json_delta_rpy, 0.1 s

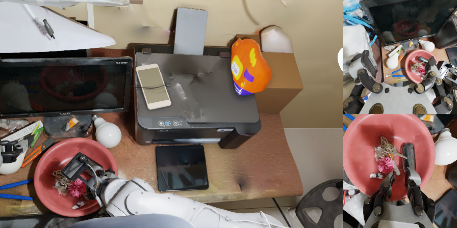R 411 58 80, 47 42 -78, 75 -65 10, 26. L 461 244 305, 82 -12 -56, -15 -99 -1, 121. Camera 144 5 1037, 44 -18 -88, -8 -98 16

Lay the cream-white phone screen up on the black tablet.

{"right": {"position": {"x": 4.4, "y": -14.3, "z": 16.2}, "rotation": {"roll": -0.2, "pitch": 0.7, "yaw": -1.9}, "grip": 0.55}}
